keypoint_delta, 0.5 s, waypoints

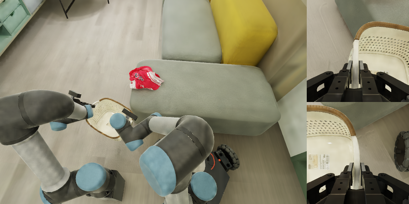R -138 991 445, 4 95 31, 85 14 -51, 11. L -393 994 599, 54 75 38, 80 -32 -51, 10. Camera 1433, 2 84 54, 100 -3 0

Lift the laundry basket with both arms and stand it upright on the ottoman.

R614353521512502496493499506 L619353529493502502509496493
